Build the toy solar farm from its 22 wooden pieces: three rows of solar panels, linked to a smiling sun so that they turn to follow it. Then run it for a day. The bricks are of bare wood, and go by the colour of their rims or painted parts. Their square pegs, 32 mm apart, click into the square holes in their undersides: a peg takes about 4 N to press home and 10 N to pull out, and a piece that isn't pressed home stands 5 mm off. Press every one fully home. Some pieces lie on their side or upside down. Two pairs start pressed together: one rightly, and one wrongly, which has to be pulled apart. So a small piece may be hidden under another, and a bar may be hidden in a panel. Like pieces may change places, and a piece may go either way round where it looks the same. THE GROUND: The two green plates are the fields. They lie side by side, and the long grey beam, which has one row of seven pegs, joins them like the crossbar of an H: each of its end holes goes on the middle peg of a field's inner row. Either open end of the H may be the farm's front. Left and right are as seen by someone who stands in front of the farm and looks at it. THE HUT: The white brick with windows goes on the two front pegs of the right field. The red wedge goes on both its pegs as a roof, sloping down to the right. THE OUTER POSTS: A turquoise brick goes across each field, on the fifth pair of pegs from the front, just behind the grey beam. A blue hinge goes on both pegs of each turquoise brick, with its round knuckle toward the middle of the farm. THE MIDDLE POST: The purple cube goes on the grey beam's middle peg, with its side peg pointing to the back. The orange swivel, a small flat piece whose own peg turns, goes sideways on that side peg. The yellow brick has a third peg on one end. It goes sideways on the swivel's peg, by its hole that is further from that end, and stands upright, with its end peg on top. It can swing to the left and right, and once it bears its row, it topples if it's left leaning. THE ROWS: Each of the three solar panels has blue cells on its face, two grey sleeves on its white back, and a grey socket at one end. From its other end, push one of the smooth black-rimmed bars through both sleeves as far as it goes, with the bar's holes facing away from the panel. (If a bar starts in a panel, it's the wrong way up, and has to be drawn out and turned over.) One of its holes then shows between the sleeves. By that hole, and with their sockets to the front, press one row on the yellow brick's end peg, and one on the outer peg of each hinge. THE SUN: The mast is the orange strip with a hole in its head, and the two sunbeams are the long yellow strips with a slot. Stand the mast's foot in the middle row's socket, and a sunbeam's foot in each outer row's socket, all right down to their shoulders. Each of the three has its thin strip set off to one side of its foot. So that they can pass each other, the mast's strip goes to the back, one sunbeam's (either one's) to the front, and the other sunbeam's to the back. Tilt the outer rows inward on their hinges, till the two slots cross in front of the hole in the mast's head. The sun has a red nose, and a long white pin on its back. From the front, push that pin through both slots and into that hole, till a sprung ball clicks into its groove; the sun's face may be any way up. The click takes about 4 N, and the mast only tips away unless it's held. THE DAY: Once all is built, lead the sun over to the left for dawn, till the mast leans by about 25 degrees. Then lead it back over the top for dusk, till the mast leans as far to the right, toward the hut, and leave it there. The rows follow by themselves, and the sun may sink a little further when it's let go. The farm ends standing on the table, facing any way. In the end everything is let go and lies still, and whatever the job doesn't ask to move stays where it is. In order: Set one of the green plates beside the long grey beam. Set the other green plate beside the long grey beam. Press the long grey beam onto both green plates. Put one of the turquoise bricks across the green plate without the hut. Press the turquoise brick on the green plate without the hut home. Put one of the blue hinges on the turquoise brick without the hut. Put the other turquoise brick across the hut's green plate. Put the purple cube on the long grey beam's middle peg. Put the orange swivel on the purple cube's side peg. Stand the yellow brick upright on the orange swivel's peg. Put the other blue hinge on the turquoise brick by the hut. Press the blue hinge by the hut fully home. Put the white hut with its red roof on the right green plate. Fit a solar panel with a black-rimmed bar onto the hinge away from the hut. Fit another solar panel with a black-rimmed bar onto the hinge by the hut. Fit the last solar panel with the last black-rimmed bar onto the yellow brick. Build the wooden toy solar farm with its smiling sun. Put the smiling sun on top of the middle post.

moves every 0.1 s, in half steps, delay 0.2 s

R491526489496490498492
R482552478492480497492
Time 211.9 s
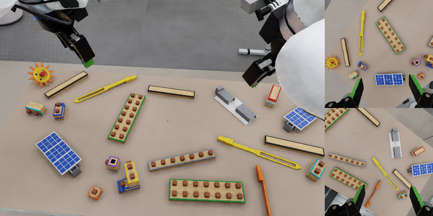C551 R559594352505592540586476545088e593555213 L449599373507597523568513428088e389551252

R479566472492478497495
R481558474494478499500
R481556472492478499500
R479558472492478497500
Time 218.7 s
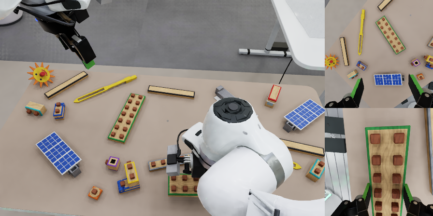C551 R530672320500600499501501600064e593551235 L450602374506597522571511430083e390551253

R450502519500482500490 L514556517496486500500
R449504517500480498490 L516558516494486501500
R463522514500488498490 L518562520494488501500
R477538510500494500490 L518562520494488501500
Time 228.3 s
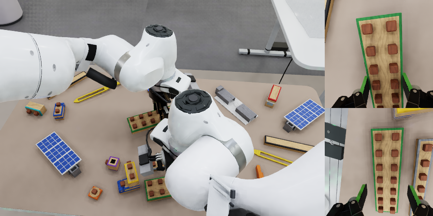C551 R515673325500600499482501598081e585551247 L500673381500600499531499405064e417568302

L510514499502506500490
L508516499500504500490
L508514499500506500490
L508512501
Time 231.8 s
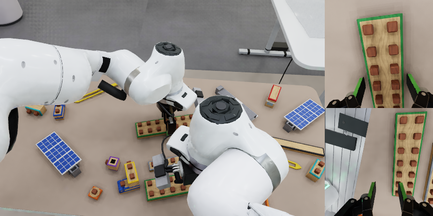C551 R526664313500600500481500598048e596552229 L505684380501600500518500402081e421573306

R529482529 L500452496
R512496557 L497446494
R489510571 L485442493
R479512570 L475444491
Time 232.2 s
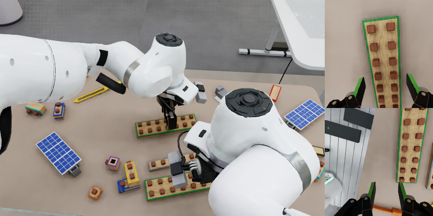C551 R533658314499600500481500598048e601553223 L505676380500600501518501402081e420570304

R470512563 L456454486
R470512561 L444466482
R466518560 L436474480
R464518560502498500500 L438472482
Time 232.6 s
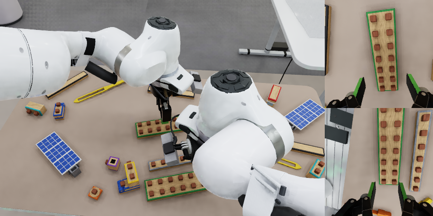C551 R529661327499600500481500598048e593551236 L499665379500600500518500402081e415565298

R462518558 L440472482
R462520556 L440472482
R467530548 L440474482
R472540541 L440474482
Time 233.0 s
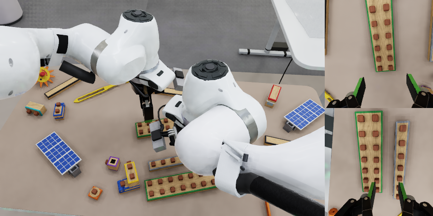C551 R521664339499600500480500598048e586552249 L486659376500600500518500402081e409559290

R486526524 L438472480
R495508511 L438472480
R500494502 L438472482
L440474482
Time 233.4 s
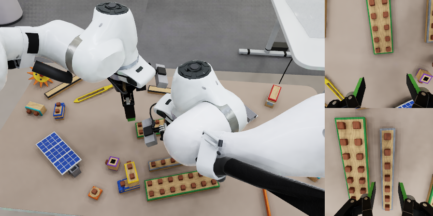C551 R517670345499600500480500598048e581554258 L473653373500600500518500402081e404554280

L440474482
L440474480
L440474482
L440474482
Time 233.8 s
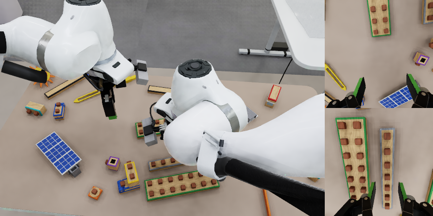C551 R517670345500600500480500598048e581554257 L460647370500600500518500402081e399552270

L440472482
L440472482
L440474482
L440474482
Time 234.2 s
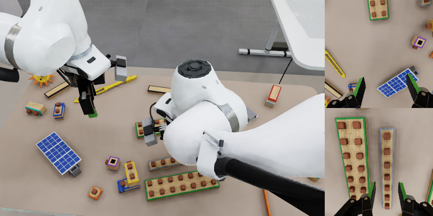C551 R517670345500600500481500598048e581554258 L447641368500600500518500402081e395551261

L440474482
L440472482
L440474482
L440474482
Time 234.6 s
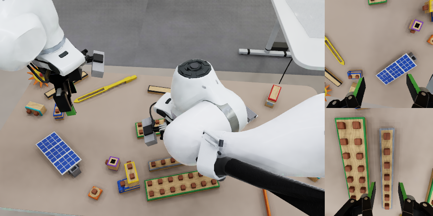C551 R517670345500600500481500598048e581554258 L434635365500600500518500402081e392551253

L440474482
L440474482
L465486490
L469488489
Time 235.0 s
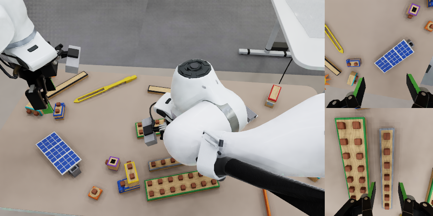C551 R517670345500600500481500598048e581554258 L422629362501600500518500402081e390552246

L469488489
L459482488
L477490490
L487496493
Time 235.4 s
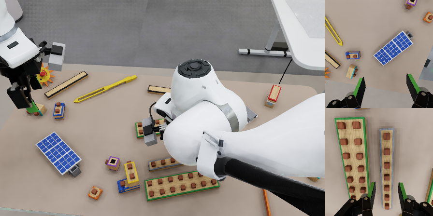C551 R517670345500600500481500598048e581554258 L414625361501600500518500402081e388552243

L485496493
L479492494
L481492492
L487494493
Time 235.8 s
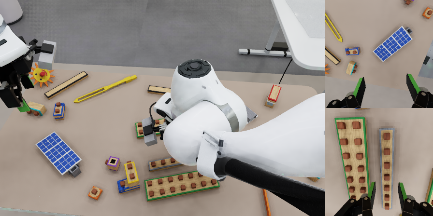C551 R517670345500600500481500598048e581554258 L410624360501600500518500402081e388553241

L487494493
L485494493
L485494493
L493496495
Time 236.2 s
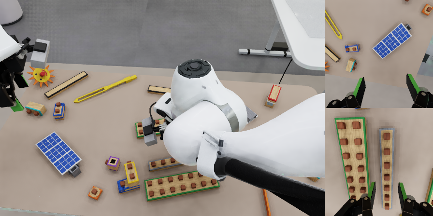C551 R517670345500600500481500598048e581554258 L407622359501600500518500402081e387553240

L498498496
hold
hold
hold
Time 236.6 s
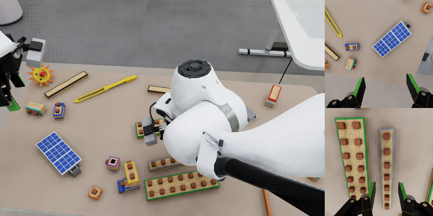C551 R517670345500600500481500598048e581554258 L406622358501600500518500402081e387553239

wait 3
R500528500
R500556500
R500560500
R500540502
R500516500
R502514498
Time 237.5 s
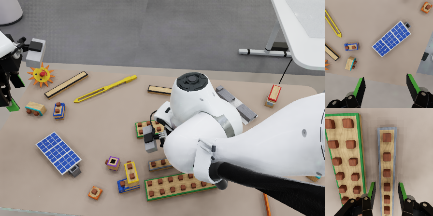C551 R517680345500600500481500598048e579555262 L406622358501600500518500402081e387553239

R502512500
R502506500
R500502500500498498492
R500502498500498498492
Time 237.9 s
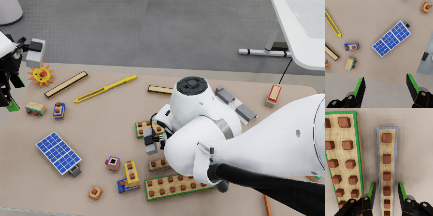C551 R517682345500600500481500598048e578556263 L406622358501600500518500402081e387553239

R500500500500500500460
R500500500500500500460
R500500500498500500463
R502500498498500500468
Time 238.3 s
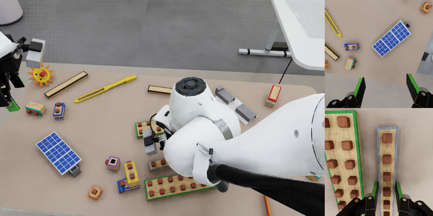C551 R517683345500600500480500598034e578556264 L406622358501600500518500402081e387553239

R500492498500500500468
R500484500500500500468
R500448498
R502418498
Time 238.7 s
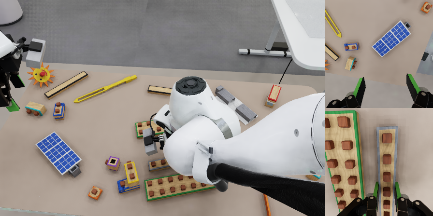C551 R517682346500600500480500598032e578556263 L406622358501600500518500402081e387553239

R502438496
R502484496
R500516500
R498506502
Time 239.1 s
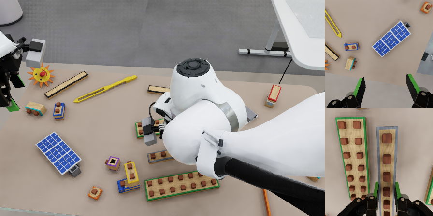C551 R517670345500600500480500598032e581554258 L406622358501600500518500402081e387553239

R500494500
R502496498
hold
hold
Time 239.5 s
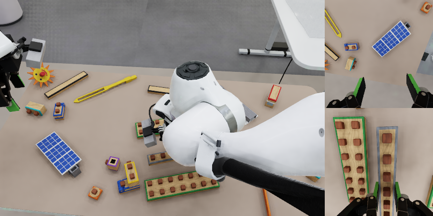C551 R517671345500600500480500598032e581554259 L406622358501600500518500402081e387553239

hold
R498494502500516500490
R496490504500532500490
R494486505500536500490
R492486505500536500490
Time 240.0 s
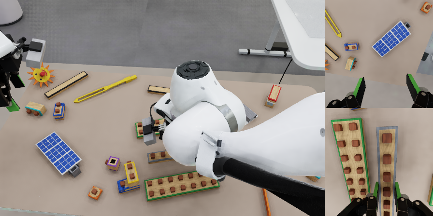C551 R517671346500600500488500599032e581554258 L406622358501600500518500402081e387553239

R492488505500538500490
R494488505500538500490
R494488505500536500490
R494488505500536500490
